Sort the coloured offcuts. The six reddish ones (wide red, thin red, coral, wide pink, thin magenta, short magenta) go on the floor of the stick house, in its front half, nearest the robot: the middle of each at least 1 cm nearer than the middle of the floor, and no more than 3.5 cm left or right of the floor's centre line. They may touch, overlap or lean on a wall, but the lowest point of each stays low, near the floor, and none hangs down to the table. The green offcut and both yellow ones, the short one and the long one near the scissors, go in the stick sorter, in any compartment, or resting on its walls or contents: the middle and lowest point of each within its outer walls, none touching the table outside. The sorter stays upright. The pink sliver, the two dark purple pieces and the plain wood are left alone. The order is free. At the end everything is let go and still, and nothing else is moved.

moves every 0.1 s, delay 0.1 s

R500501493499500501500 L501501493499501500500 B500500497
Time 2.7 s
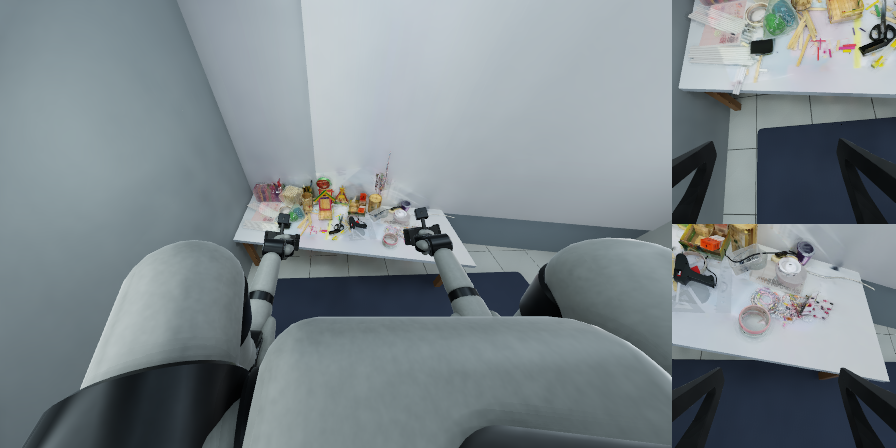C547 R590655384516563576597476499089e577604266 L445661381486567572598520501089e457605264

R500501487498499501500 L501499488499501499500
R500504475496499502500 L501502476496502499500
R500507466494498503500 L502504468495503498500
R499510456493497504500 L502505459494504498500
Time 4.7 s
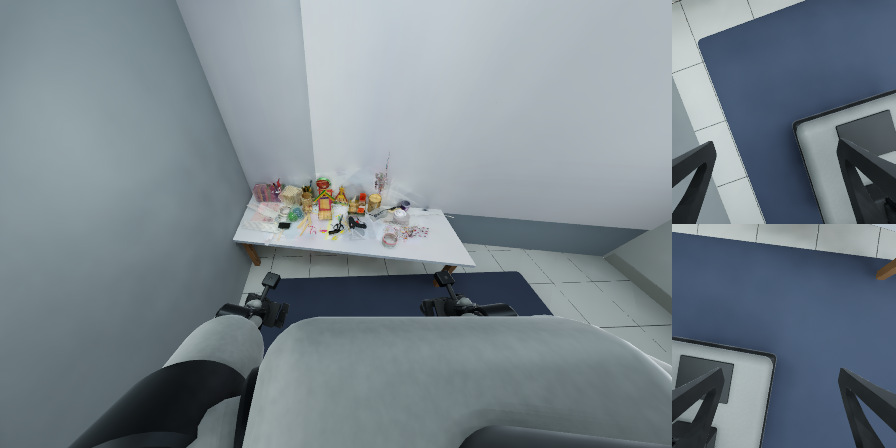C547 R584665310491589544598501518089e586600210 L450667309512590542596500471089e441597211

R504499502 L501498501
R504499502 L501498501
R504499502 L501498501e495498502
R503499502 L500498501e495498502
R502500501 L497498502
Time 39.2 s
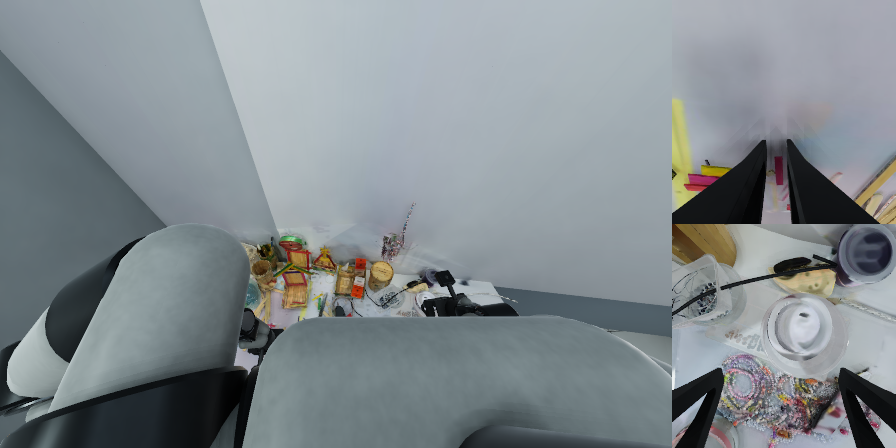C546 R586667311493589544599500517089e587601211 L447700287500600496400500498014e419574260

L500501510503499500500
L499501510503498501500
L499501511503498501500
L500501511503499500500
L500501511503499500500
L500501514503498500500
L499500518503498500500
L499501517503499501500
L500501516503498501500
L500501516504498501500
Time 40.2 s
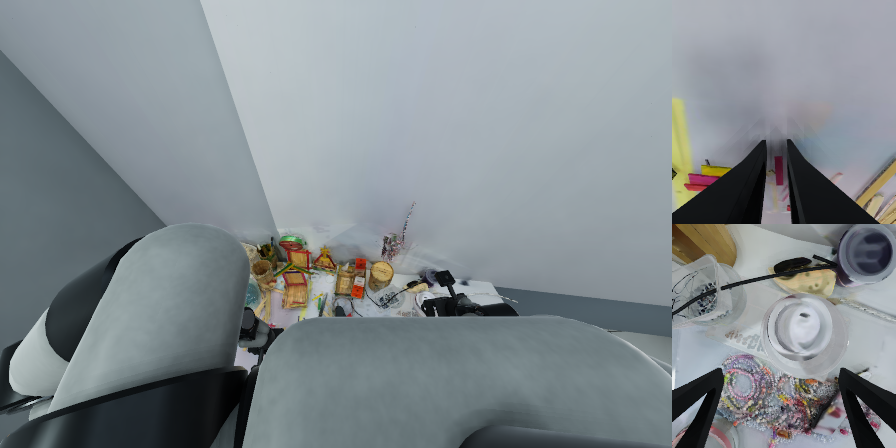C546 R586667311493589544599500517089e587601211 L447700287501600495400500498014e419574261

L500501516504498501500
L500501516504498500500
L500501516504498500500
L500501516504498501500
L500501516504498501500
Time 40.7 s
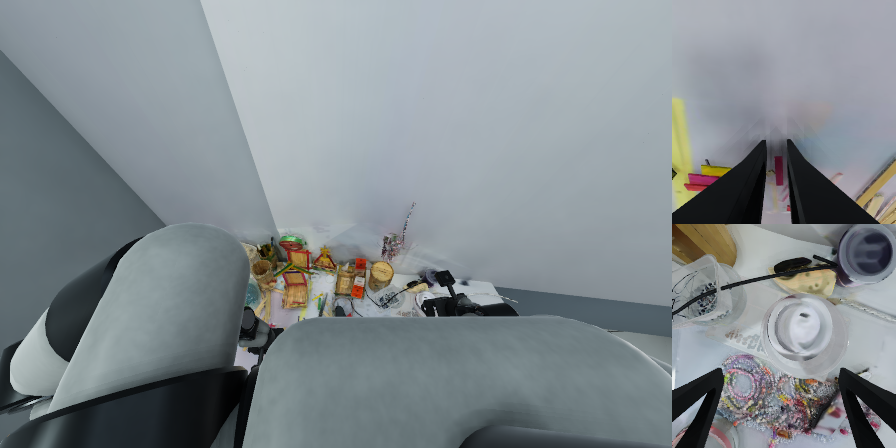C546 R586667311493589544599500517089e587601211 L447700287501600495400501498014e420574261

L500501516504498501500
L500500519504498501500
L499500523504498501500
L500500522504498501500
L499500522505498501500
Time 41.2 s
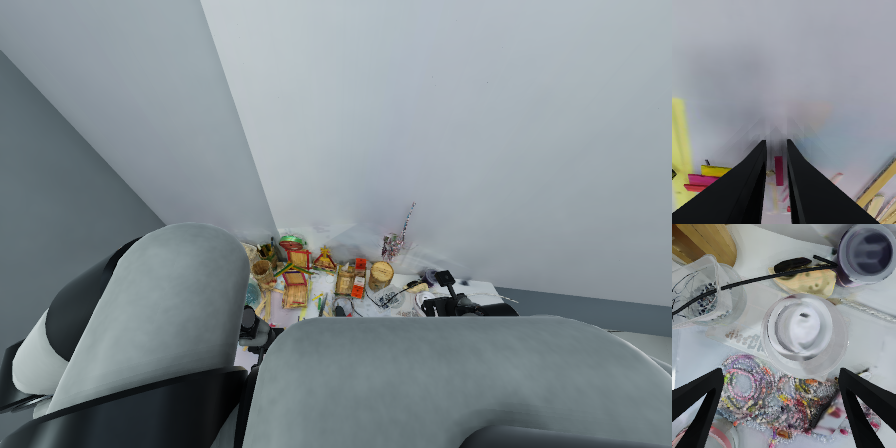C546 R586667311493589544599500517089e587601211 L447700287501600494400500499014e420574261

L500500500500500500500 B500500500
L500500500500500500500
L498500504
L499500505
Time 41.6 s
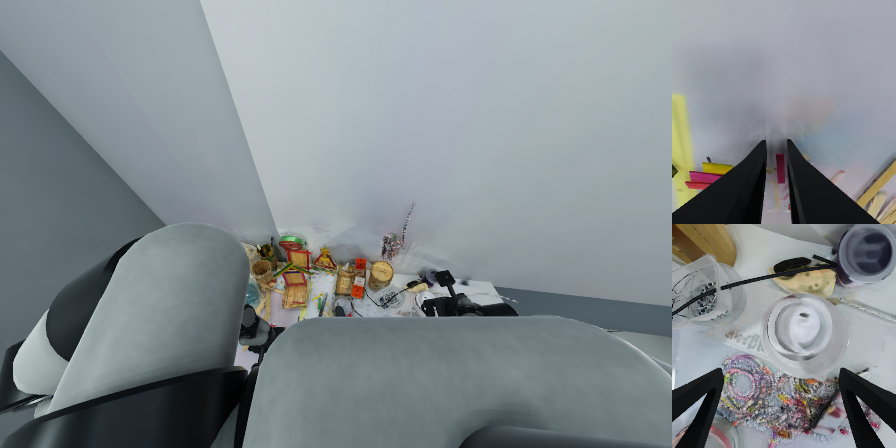C546 R586667311493589544599500517089e587601211 L447700288501600494400501498014e420574261

L499500503
L498498503
L498495503
L499492503
L497490503
L497491501
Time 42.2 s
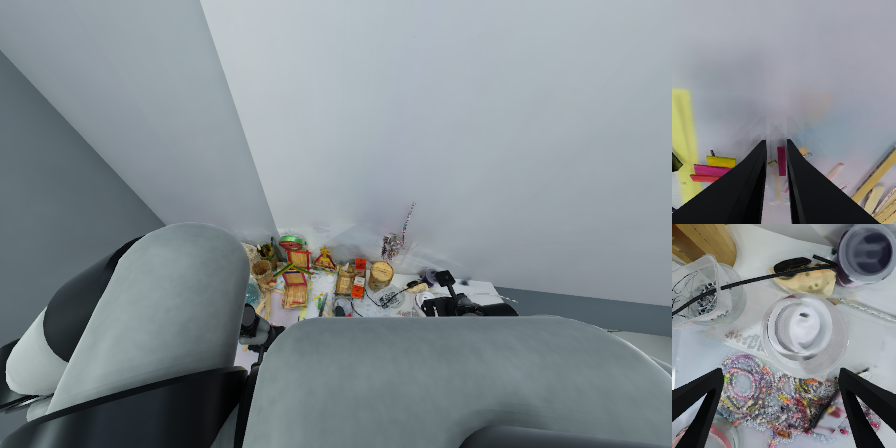C546 R586667311493589544599500517089e587601211 L447698289501600495400501499014e419573261

L497494501
L498497501
L499499502
hold
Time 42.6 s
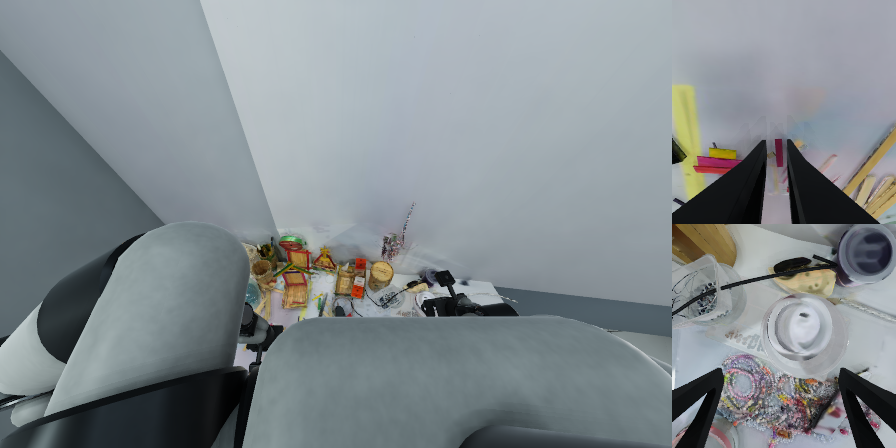C546 R586667311493589544599500517089e587601211 L447696288500600495400500499014e418571261

hold
hold
hold
hold
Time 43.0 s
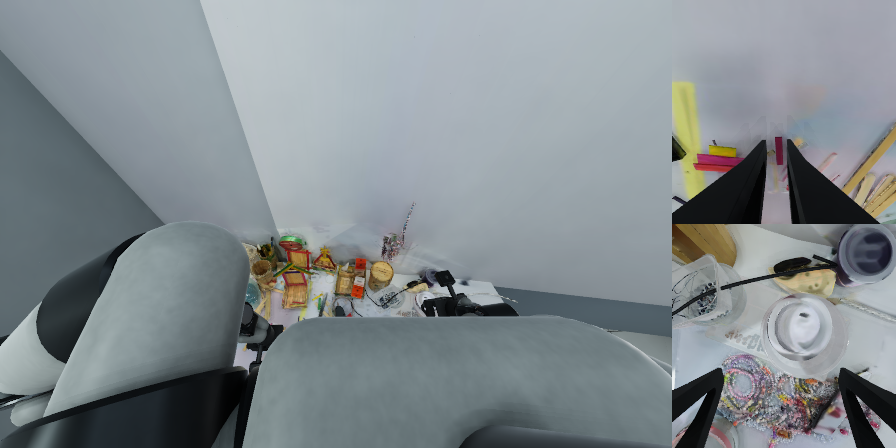C546 R586667311493589544599500517089e587601211 L447696289500600495400500499014e418571261

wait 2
L500504499502499500500
L500508498503499500500
L500510496503499500500
L501511494
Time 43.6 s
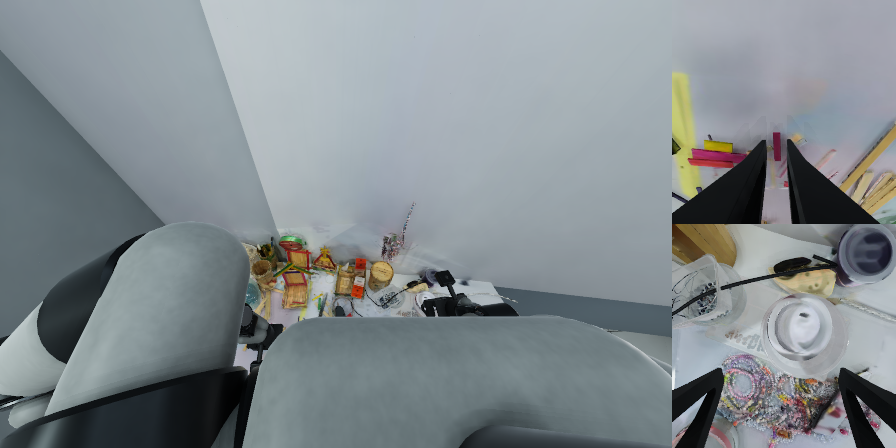C546 R586667311493589544599500517089e587601211 L447697290500600498400500496014e418571261

L501509497
L502507500
L503504503
L501503504
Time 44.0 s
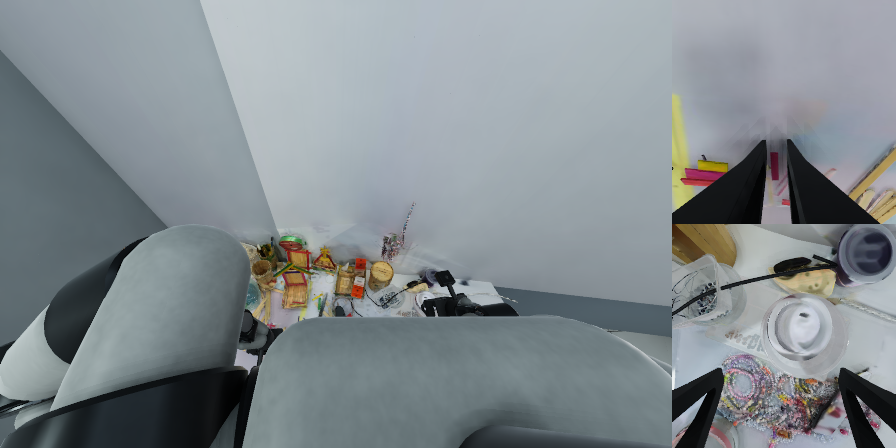C546 R586667311493589544599500517089e587601211 L446700288499600498400499496014e419573260

L501502504
L502502505
L502502504
L501502503
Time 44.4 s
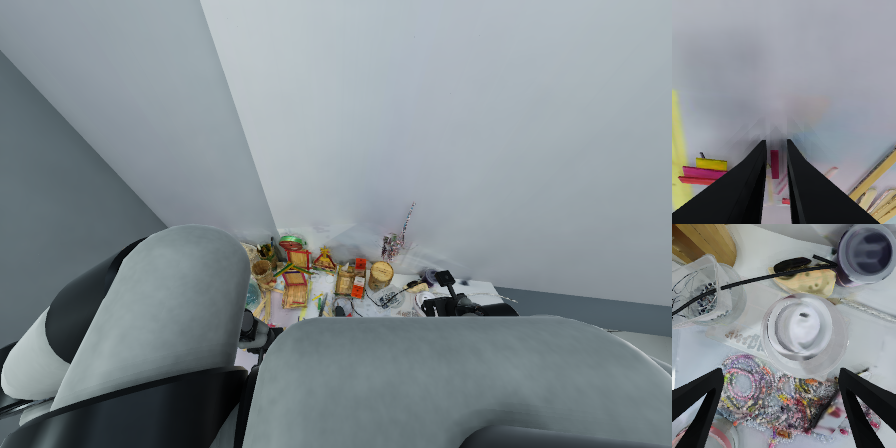C546 R586667311493589544599500517089e587601211 L446700289499600499400499496014e419573260

L501502502
L501502502
hold
hold
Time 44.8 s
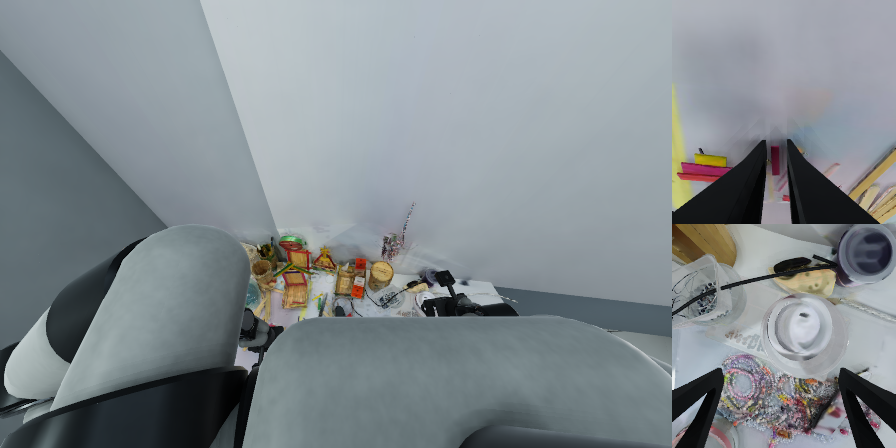C546 R586667311493589544599500517089e587601211 L446700290500600500400500496014e419574260

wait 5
L500502500
hold
hold
hold
hold
L500501500501500501491
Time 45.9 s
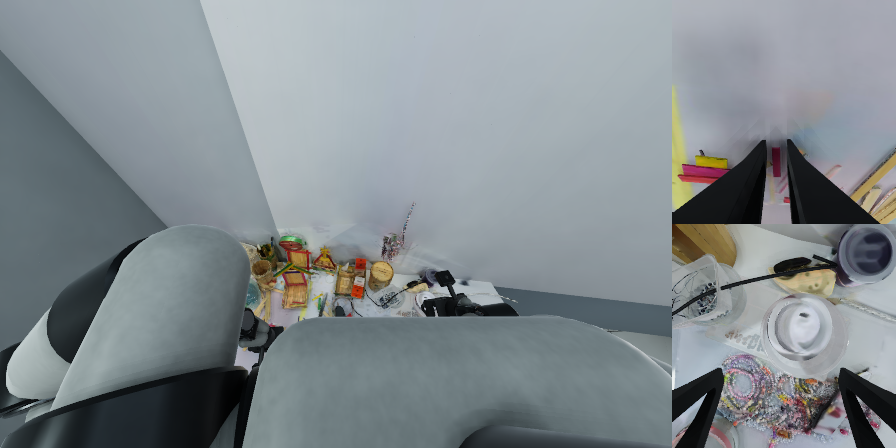C546 R586667311493589544599500517089e587601211 L447700290500600499400500496014e419574260

L500501500501500501491
L502501499
L502502499
L502502499
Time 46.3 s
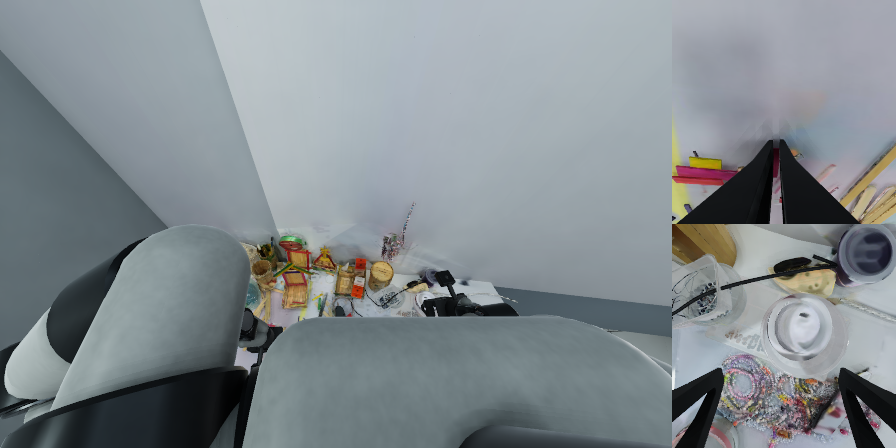C546 R586667311493589544599500517089e587601211 L445700289499600499400499497005e419574260

L503501500
L503501500
L503501499
L503501499
L502501500
L502501500
L502501500
L502502499
L502502499
L504497503500495499500
L505493507500491499500
L505485513500485500500
L502480518501480501500
L501474522501477502500
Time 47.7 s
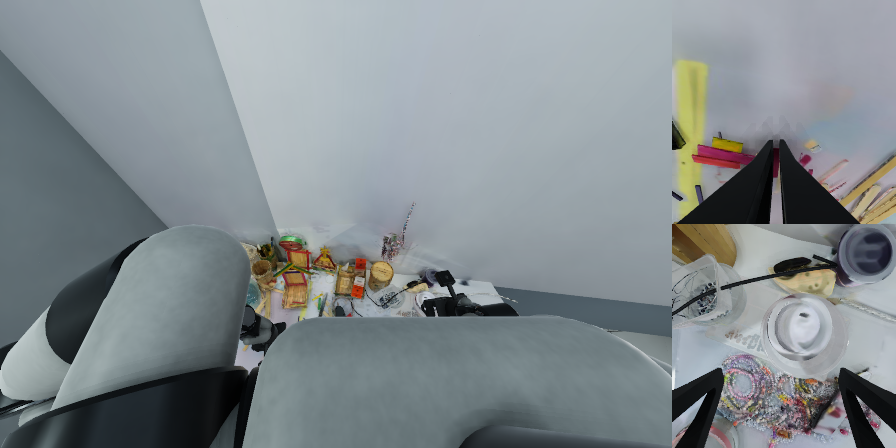C546 R586667311493589544599500517089e587601211 L450697292501600498402501481005e418572260

L502469527501475502500
L503466532501475501500
L503466532501475501500
L504471530500475501500
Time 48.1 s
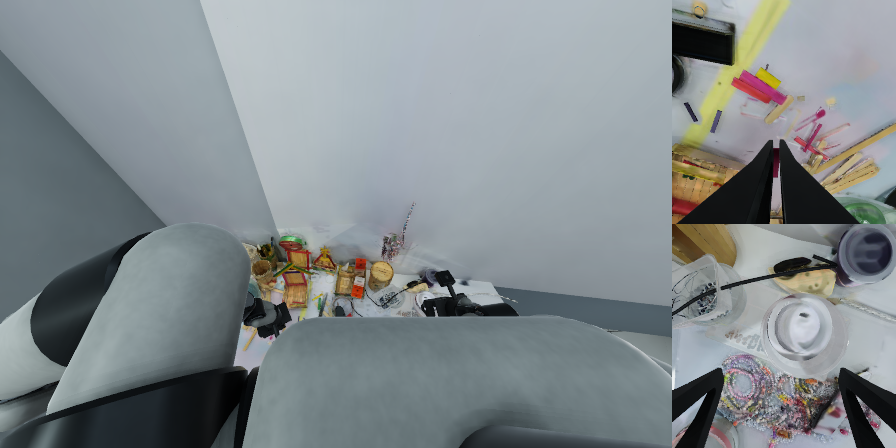C546 R586667311493589544599500517089e587601211 L453685302501600499415500448005e416567260

L506476529500475501500
L507482529500475501500
L509486529500475500500
L511497528500475500500
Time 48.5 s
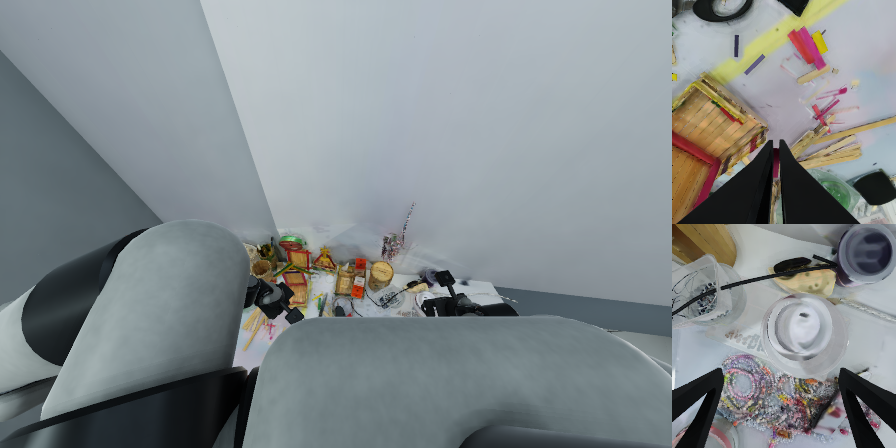C546 R586667311493589544599500517089e587601211 L455677314499600499440499420005e416566262

L512507527500475500500
L511518522500475499500
L509526513499474499500
L508532507498476499500
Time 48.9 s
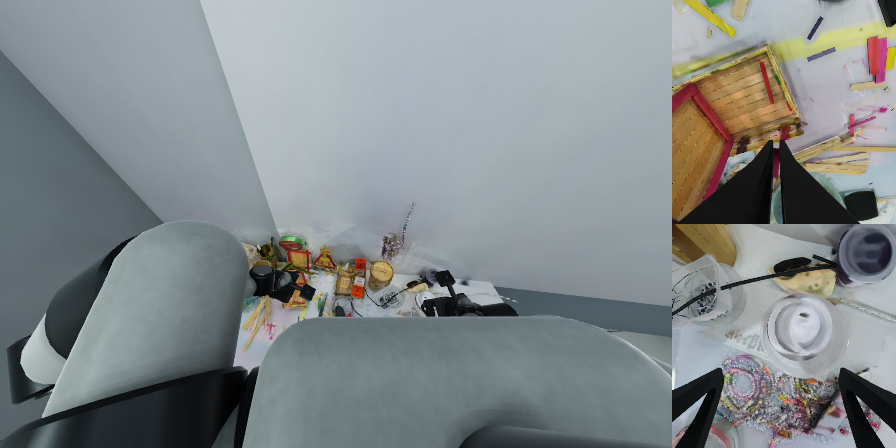C546 R586667311493589544599500517089e587601211 L458680326498600502472501404005e421576264

L509534506498478498500
L506529503499483498500
L505523500500488499500
L503515499500493499500
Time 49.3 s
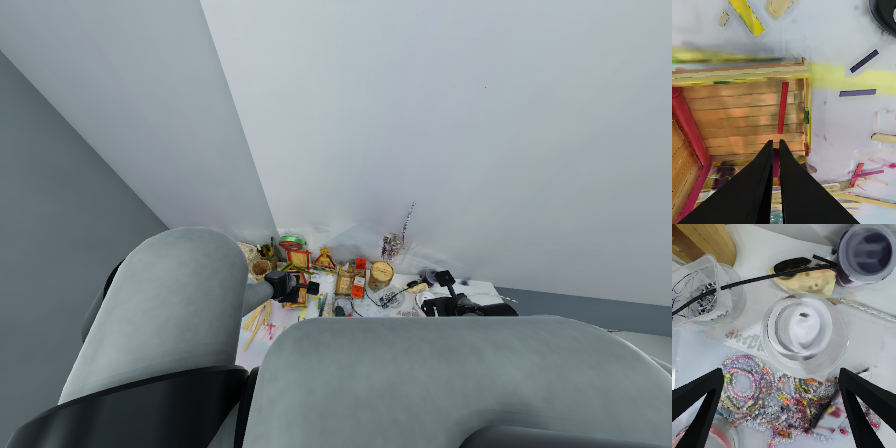C546 R586667311493589544599500517089e587601211 L460693328499600500499500400005e429588264

L501510500
L499504501
hold
hold
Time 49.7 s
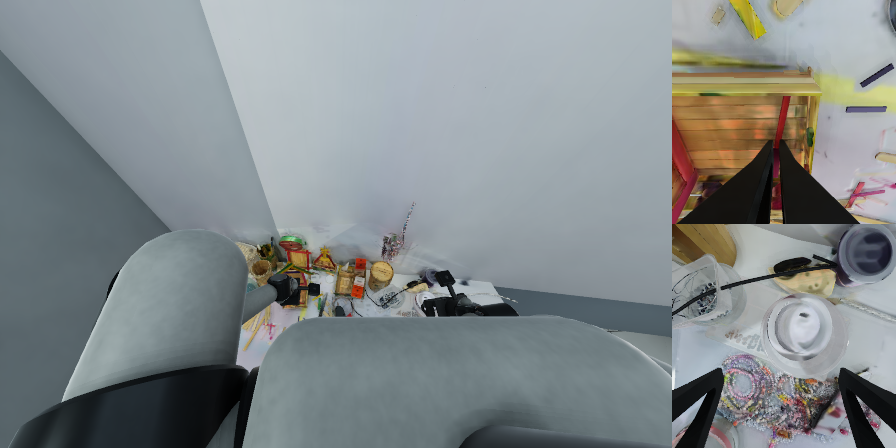C546 R586667311493589544599500517089e587601211 L460696327499600500504500400005e432591264

hold
L501499501500500500510
L500498501500500500510
L500496500500500500506
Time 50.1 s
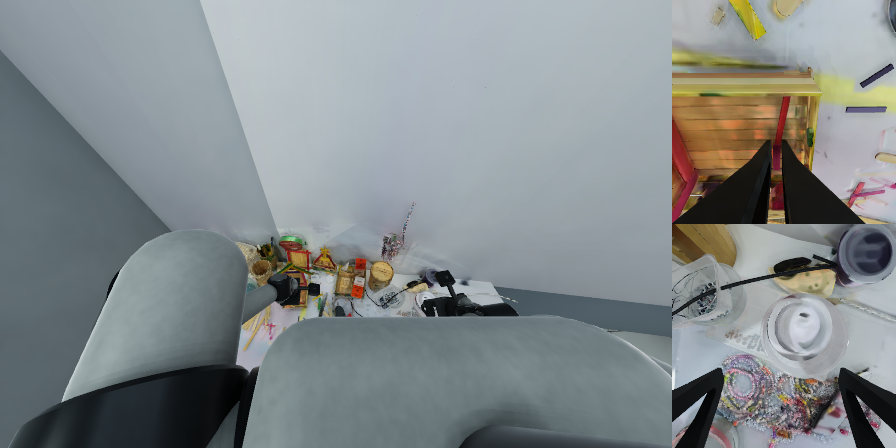C546 R586667311493589544599500517089e587601211 L460696327499600500504500400010e432590264

L500495499
L499490500499505500500
L497488498499510501500
L491485497500517501500
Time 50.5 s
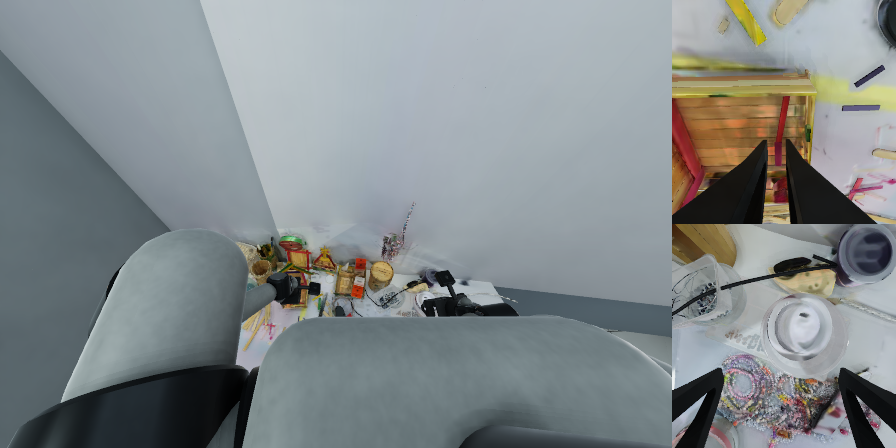C546 R586667311493589544599500517089e587601211 L461694327500600500500500400013e430588264

L486485495500522501500
L475489490500525502500
L470492486500527502500
L468496478500528502500
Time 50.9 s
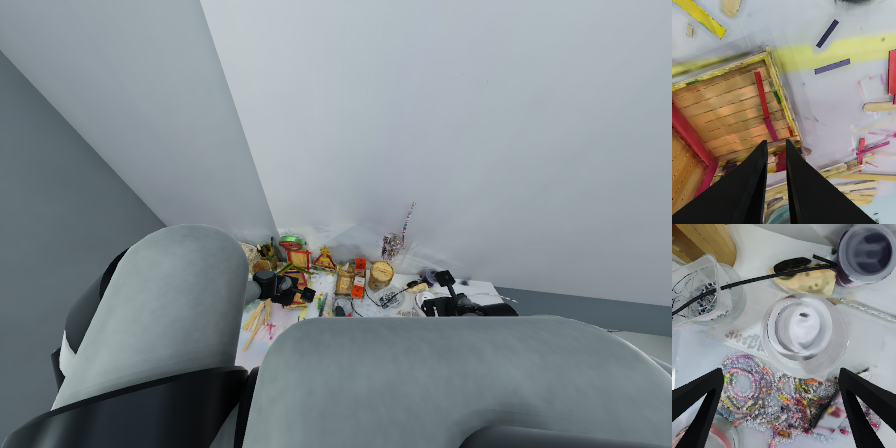C546 R586667311493589544599500517089e587601211 L457688324502600499468500405013e423580264

L467499472500528502500
L470500466500528502500
L473500463500528502500
L481503466500528502500
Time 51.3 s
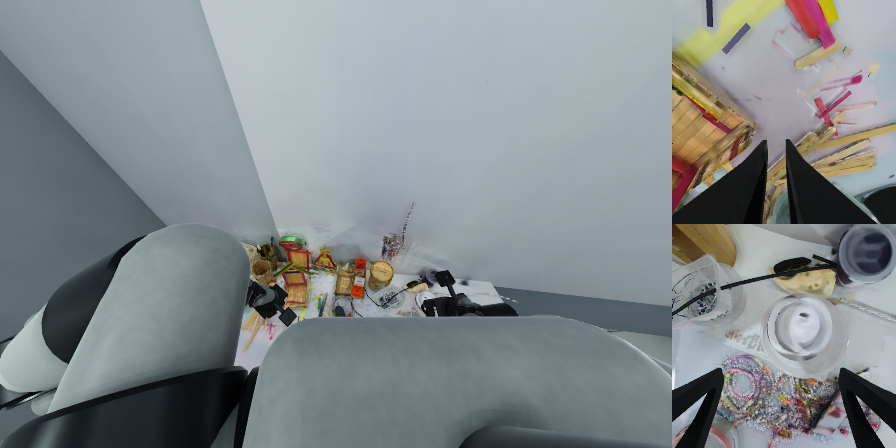C546 R586667311493589544599500517089e587601211 L446688313501600500433501426013e418571262

L488507470500528502500
L494512477500526501500
L497516479499524500500
L497517487499518501500
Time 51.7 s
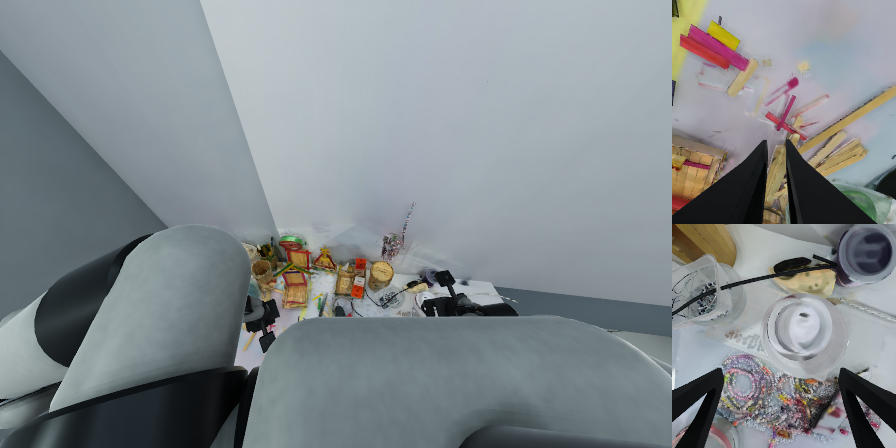C546 R586667311493589544599500517089e587601211 L441690303500600500410500457013e416568260

L503515495499513500500
L503511499500507499500
L501507501
L498503502
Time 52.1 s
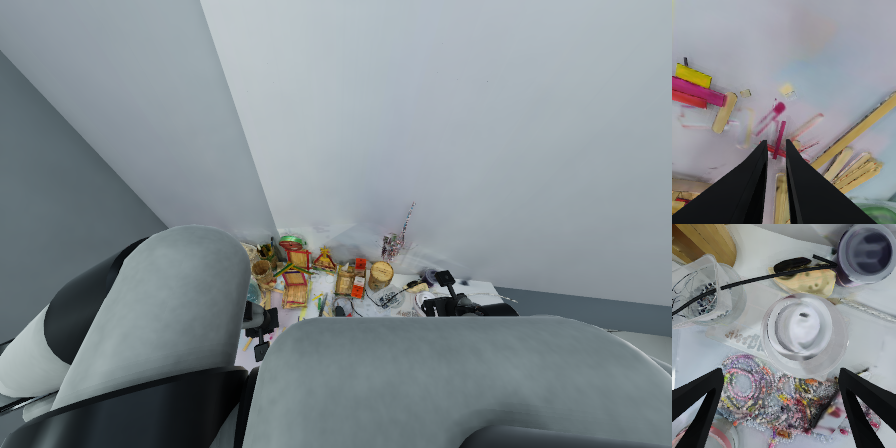C546 R586667311493589544599500517089e587601211 L442695301501600499404500471013e418572261

L499502501
hold
hold
L499502499500504501500
L499502499500507501500
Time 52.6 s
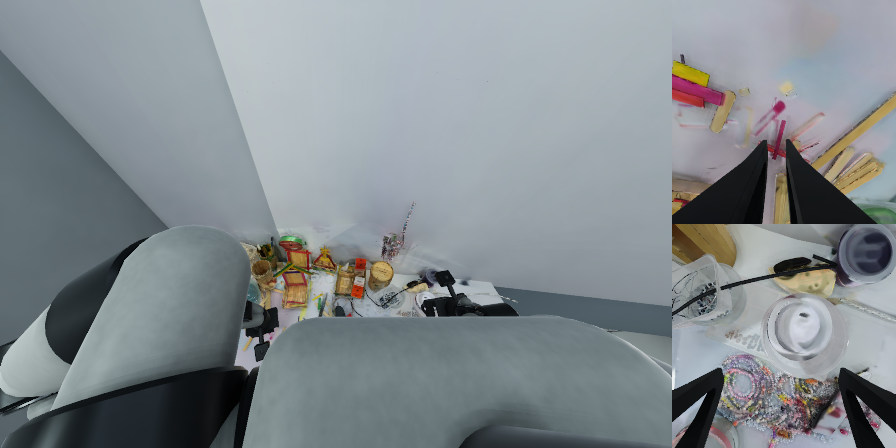C546 R586667311493589544599500517089e587601211 L442695301500600499404500472013e418572261

L499503499500508501500
L499504499500509501500
L500505499500507500500
L500505500501505500500
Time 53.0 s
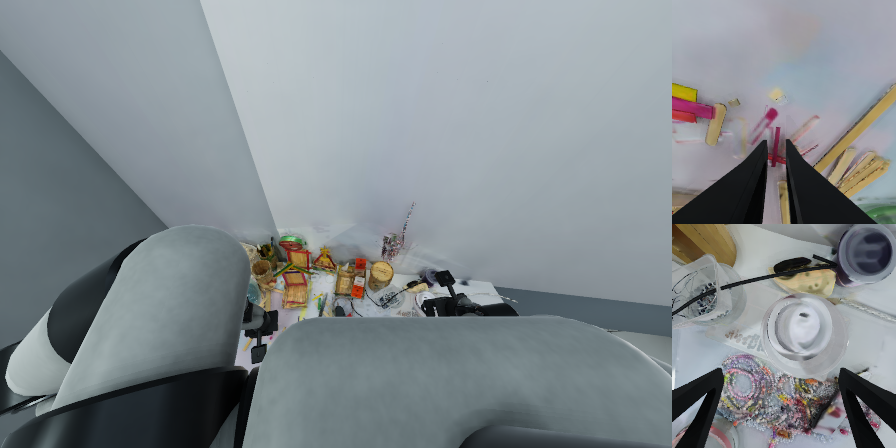C546 R586667311493589544599500517089e587601211 L441697300499600499402499482013e419574261

L499507500501508501500
L499510498500511501500
L501508498499507500500
L502506499
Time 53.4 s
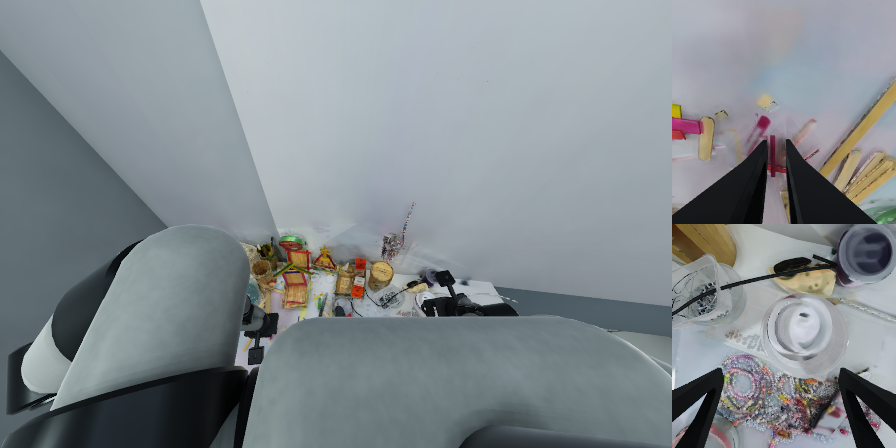C546 R586667311493589544599500517089e587601211 L440700300499600499400499493013e420576262

L501504501
L500503500
L500502501
hold
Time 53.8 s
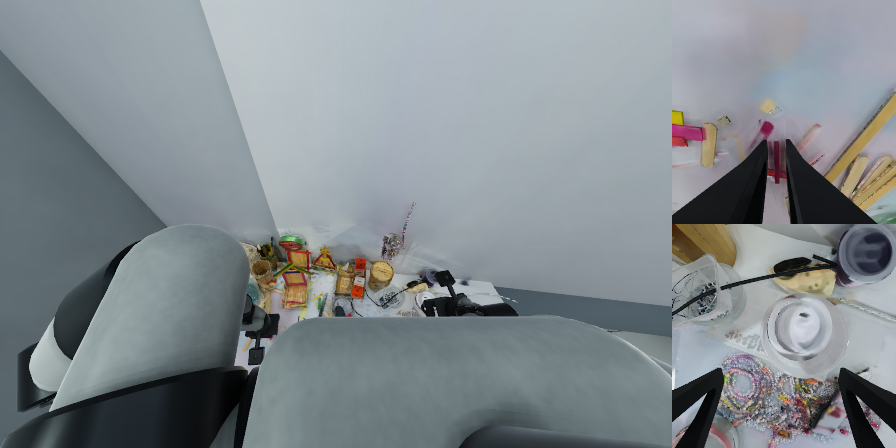C546 R586667311493589544599500517089e587601211 L441700299500600498400499494013e421577262

hold
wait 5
L500502501501500501487
L500502501501500501487
L503502501
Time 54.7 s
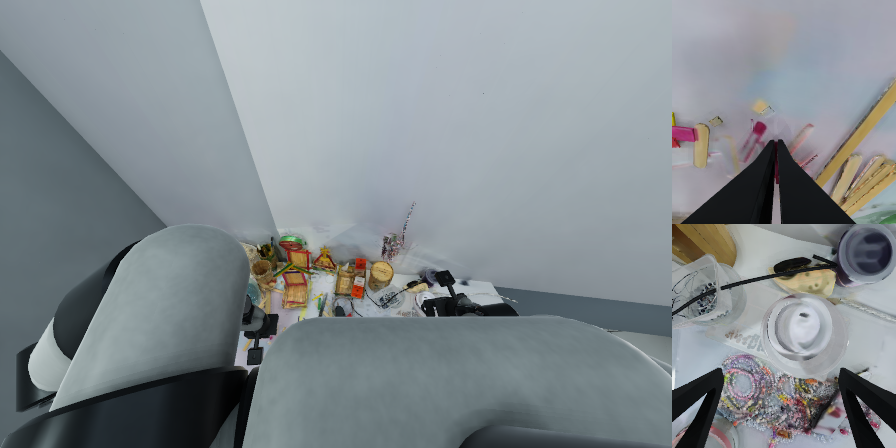C546 R586667311493589544599500517089e587601211 L440700299498600498400498494002e421576262

L503502501
L504502501
L504502501
L503502500
L503502501
L503502501
L503502501
L503502501
L503502501
L504502501
L503502501
L504497505501496500499
L504492509501492500499
L504483516502485500499
L499477520502480501499
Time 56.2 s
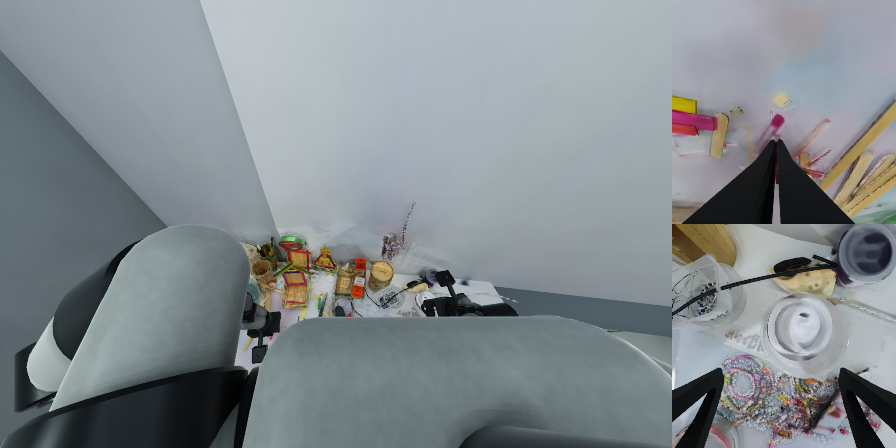C546 R586667311493589544599500517089e587601211 L443698301500600498401500486002e420575262

L499469524502478501499
L502463528503476501499
L506466530503475501499
L508472528502475501499
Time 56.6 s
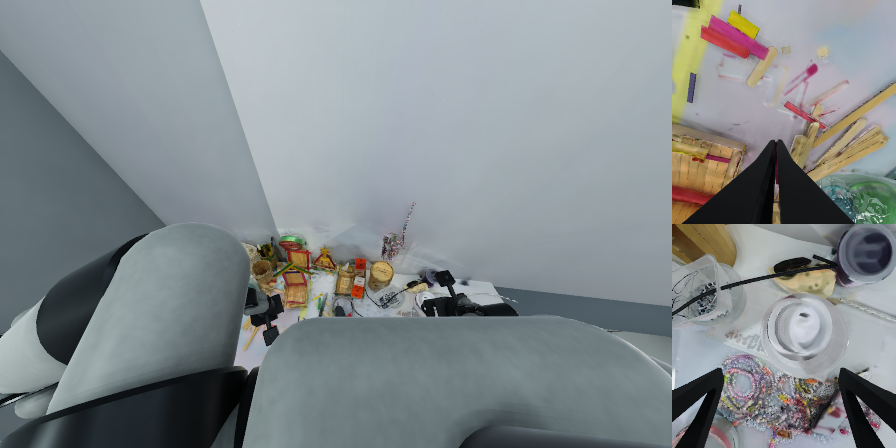C546 R586667311493589544599500517089e587601211 L446686310501600501411501454002e417569262

L513480525501476500499
L517485523501476500499
L518497521502475500499
L525507518502475499499
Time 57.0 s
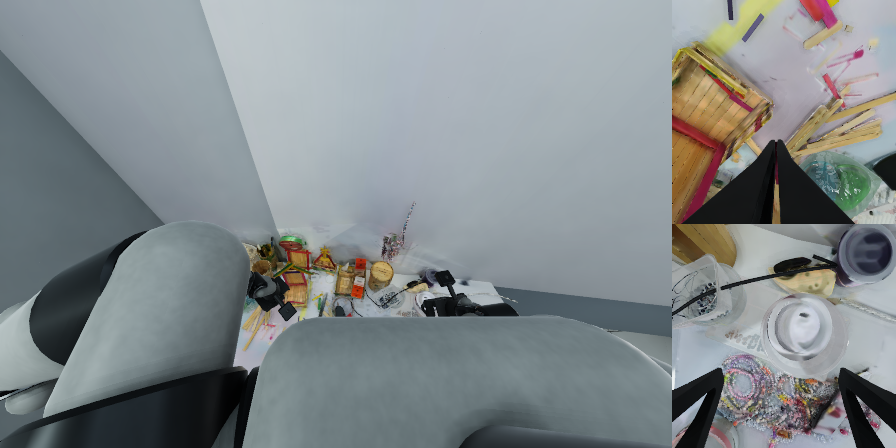C546 R586667311493589544599500517089e587601211 L450679321498600504433502426002e417568262

L524518511501475498499
L524524505500476497499
L516529503500477498499
L512531502500478498499
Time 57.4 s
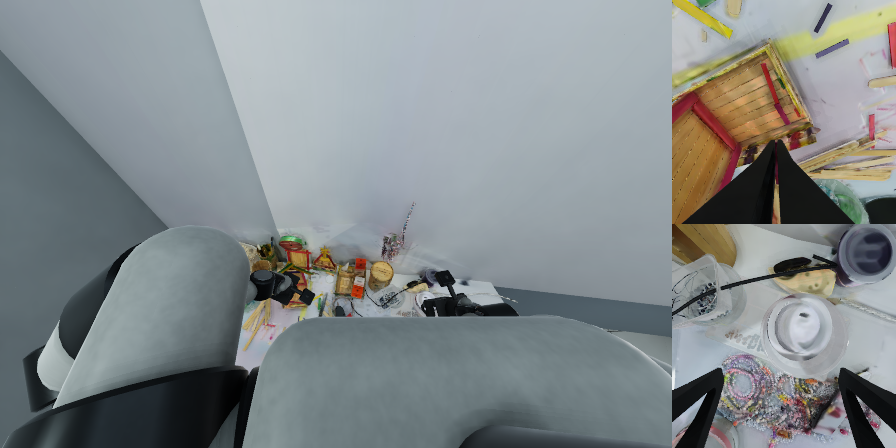C546 R586667311493589544599500517089e587601211 L459685327499600507463506407002e422579262

L508527500500483498499
L506522498500488498499
L502515499500493499499
L501510500500497500499
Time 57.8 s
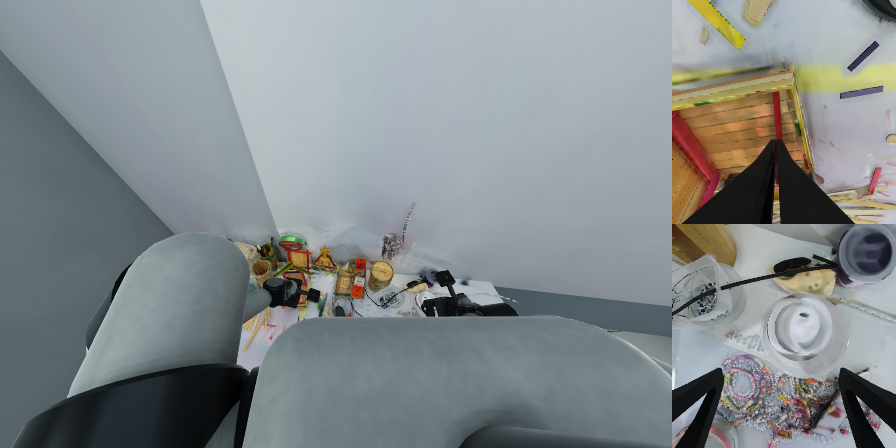C546 R586667311493589544599500517089e587601211 L461695327499600507483506402002e429589261

L501504500
hold
hold
hold
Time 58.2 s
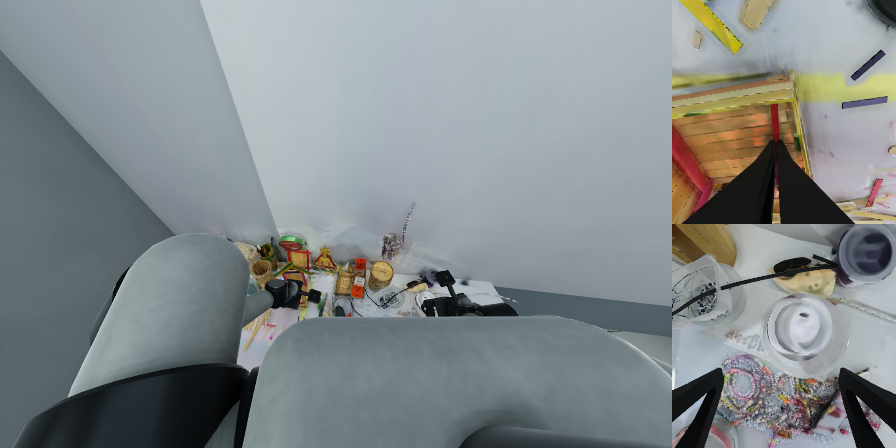C546 R586667311493589544599500517089e587601211 L461696327499600506485506401002e430590261

hold
hold
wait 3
L499500500500500500514
L500500500500500500508
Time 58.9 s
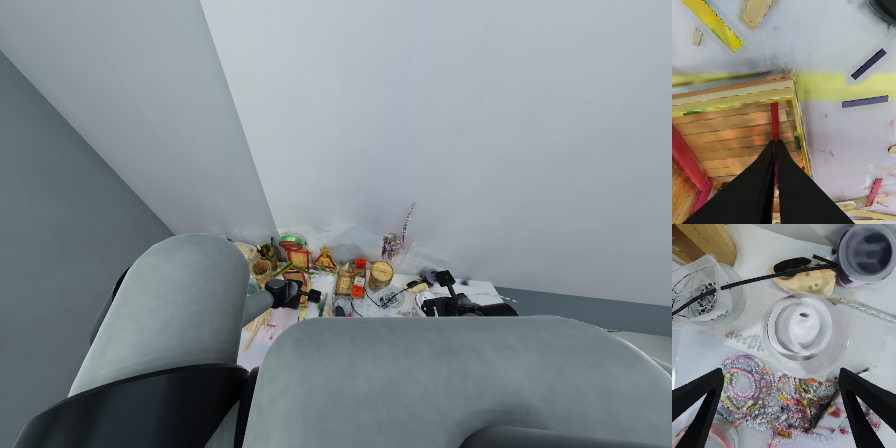C546 R586667311493589544599500517089e587601211 L461696327499600506485506401003e430590261

L500496500500500500505
L501493500
L500488499
L499485498
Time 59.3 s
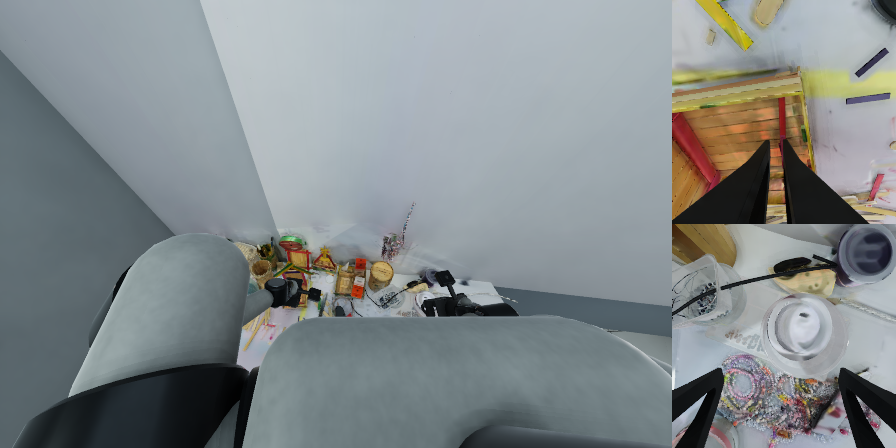C546 R586667311493589544599500517089e587601211 L461694328499600508485508401009e429589261

L496484491
L491483487497500500500
L483487480496500500500
L478492475496501500500
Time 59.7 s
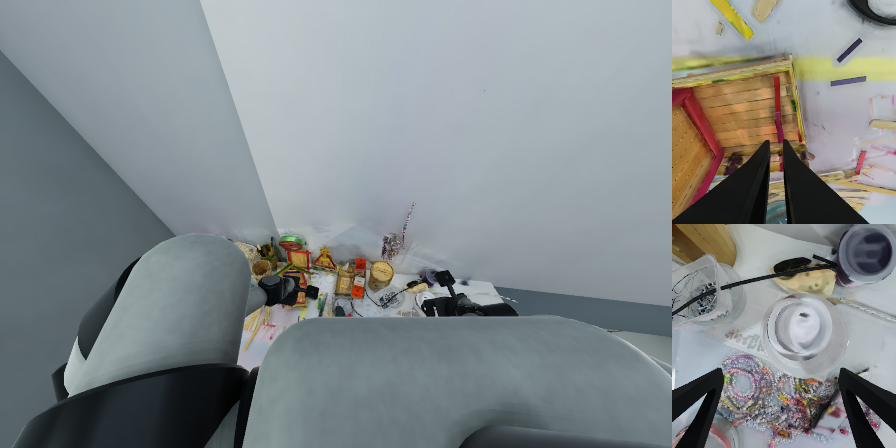C546 R586667311493589544599500517089e587601211 L459687326500600507486507401009e424584259

L472500468496501500500
L469507462496501500500
L472512465496501500500
L477514470496500500500
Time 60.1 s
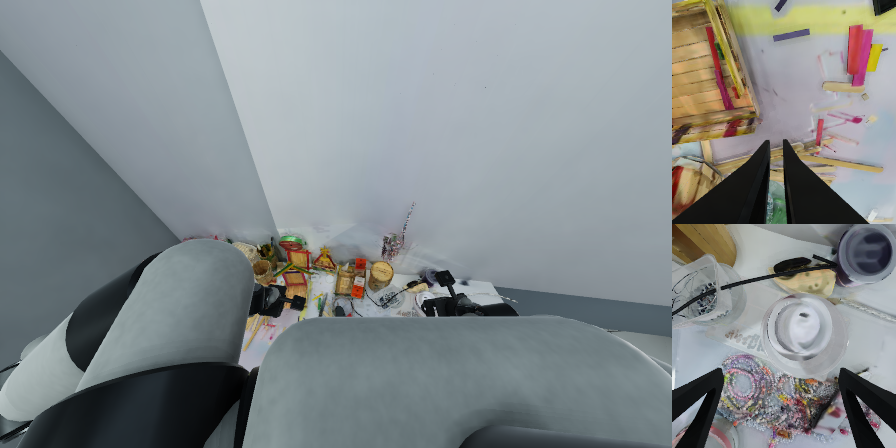C546 R586667311493589544599500517089e587601211 L448687314499600503485503401009e418576255

L485516480
L488519483498500500500
L495517490
L501513496
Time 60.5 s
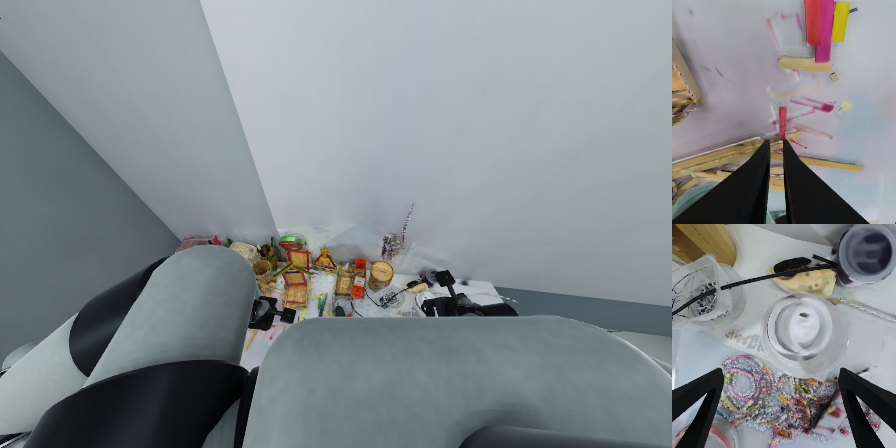C546 R586667311493589544599500517089e587601211 L441693306498600500486499401009e417576253

L504509501
L503506501
L502504499
L502502499
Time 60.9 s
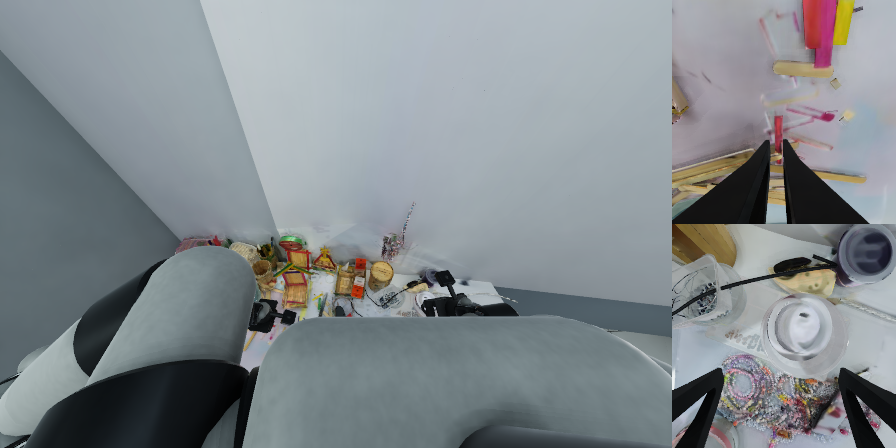C546 R586667311493589544599500517089e587601211 L441696306499600499486499401009e418578253

L502501500
hold
hold
hold
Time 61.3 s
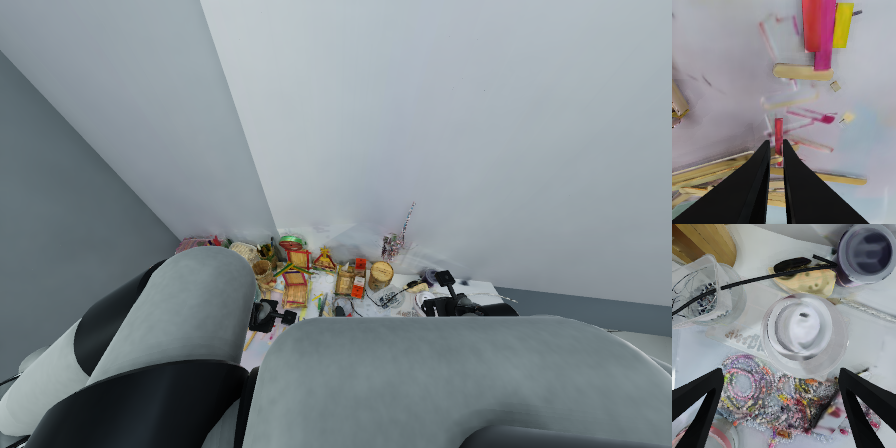C546 R586667311493589544599500517089e587601211 L442696306499600500486499401009e418578253

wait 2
L500505499499501499508
L500509498499501499508
L500510499500500500505
L502510499
L502507499
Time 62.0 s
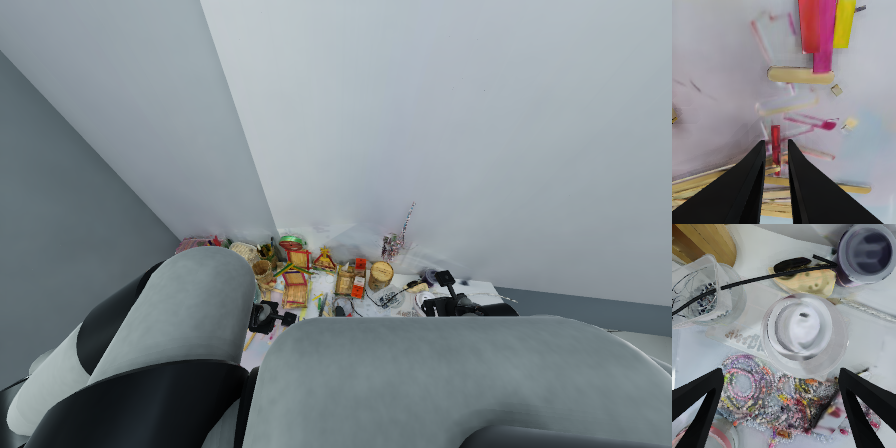C546 R586667311493589544599500517089e587601211 L442699305500600499485499401016e419580253

L501505501
L500503502
L500502502
L500502502
